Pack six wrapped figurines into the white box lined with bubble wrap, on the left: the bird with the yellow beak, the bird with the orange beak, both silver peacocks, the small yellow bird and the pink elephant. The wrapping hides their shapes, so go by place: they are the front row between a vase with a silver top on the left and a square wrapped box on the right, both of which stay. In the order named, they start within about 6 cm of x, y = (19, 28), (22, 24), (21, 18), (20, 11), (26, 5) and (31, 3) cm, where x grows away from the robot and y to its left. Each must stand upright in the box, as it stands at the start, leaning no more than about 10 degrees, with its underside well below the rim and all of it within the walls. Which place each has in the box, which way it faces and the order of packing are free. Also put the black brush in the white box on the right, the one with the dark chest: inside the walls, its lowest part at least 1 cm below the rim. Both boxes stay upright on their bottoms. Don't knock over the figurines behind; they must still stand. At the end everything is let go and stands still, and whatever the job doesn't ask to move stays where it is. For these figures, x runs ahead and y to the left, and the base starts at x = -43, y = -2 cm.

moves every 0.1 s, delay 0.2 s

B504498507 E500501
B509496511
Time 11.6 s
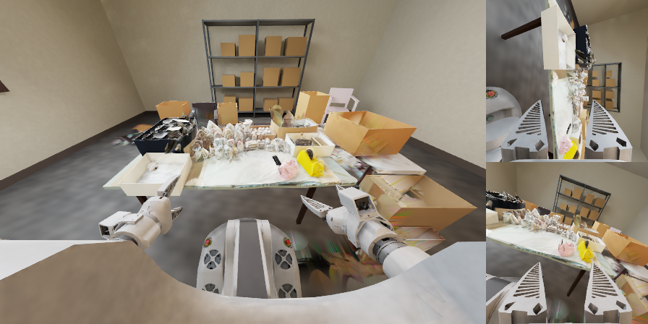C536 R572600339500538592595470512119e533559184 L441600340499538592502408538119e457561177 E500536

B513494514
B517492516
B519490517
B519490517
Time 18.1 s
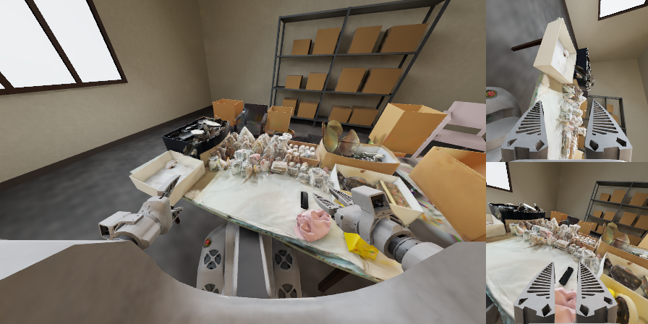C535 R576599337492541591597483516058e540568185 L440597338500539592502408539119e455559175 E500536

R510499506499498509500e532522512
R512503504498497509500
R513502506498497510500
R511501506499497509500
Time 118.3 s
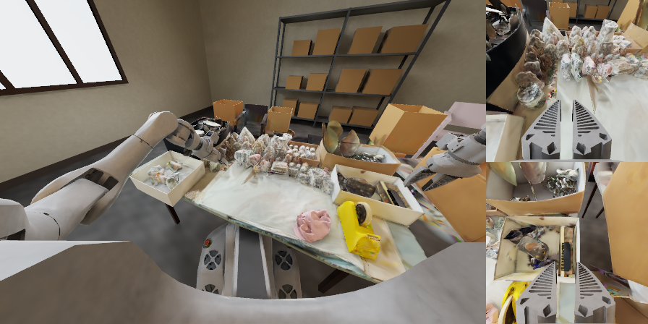C535 R678604349510597523591500458049e633511266 L479618412534579551587493452029e406551302 E500536

L599486508503505504500e567478536
L577484504503504505500e555478525
L546486504503503503500e536484514
L520491503e515492505
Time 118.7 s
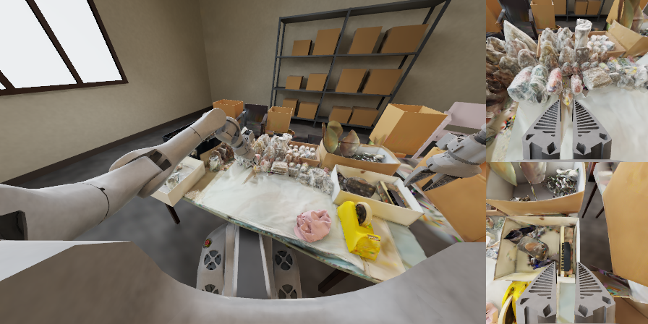C535 R678604349510597523591500458049e633511266 L520619415535580549584497445029e431547318 E500536

L503496504
L499498504
L499499503
L499499503
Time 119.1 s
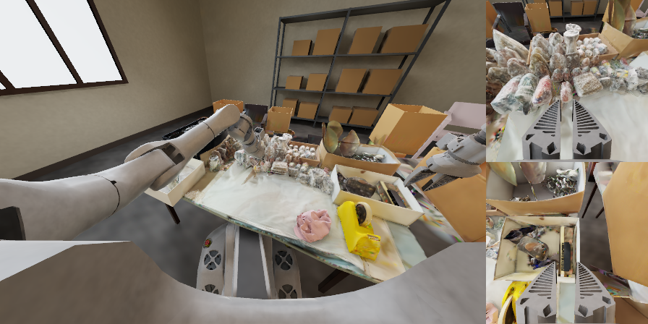C535 R678604349510597523591500458049e633511266 L528616415535580549582499443029e438543321 E500536

L499499503
L499499502
hold
hold
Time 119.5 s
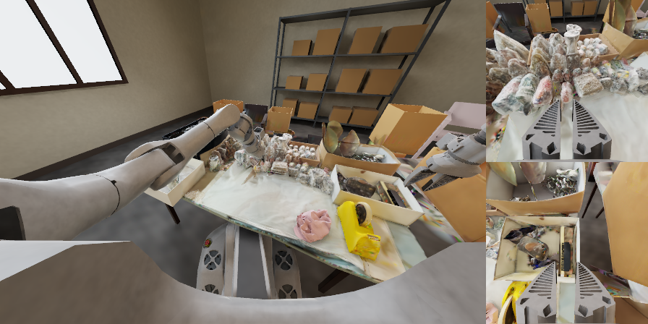C535 R678604349510597523591500458049e633511266 L528616416534580550583500444029e439543321 E500536

hold
hold
L502504503500500500525
L504509506500500501525
L505510507500500500514
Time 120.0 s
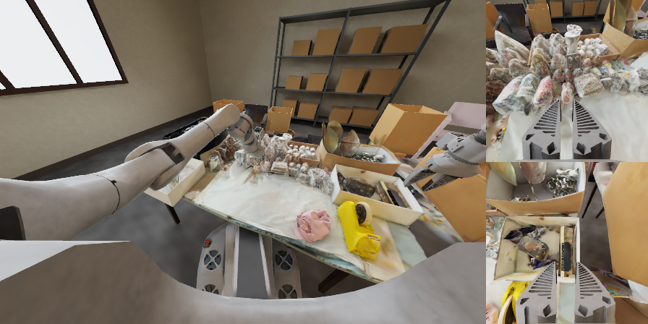C535 R678604349510597523591500458049e633511266 L528616416534580550583500444035e439543321 E500536

L506508507
L505509507e507489504
L506509506e508488504
L504505509
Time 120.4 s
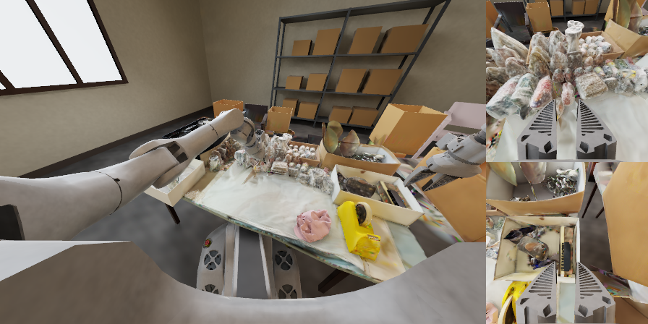C535 R678604349510597523591500458049e633511266 L530621419533580550583500444054e442541322 E500536

L504506506
L504504504
L504504503
L504505503
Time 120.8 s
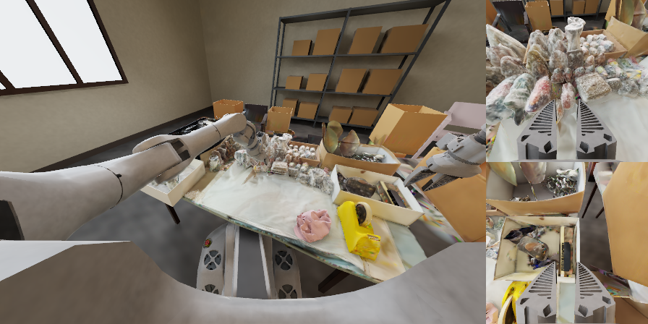C535 R678604349510597523591500458049e633511266 L531624421533580550583500444054e445538323 E500536

L504506503
L504505503
L503504503
L503504503
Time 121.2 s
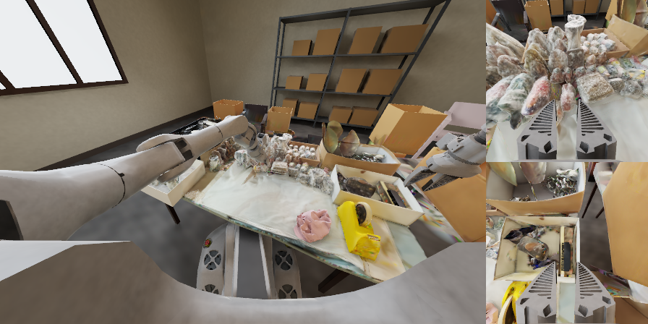C535 R678604349510597523591500458049e633511266 L532627423533580550583500444054e447538324 E500536

L503503502
L503503502
L503503502
L503503502
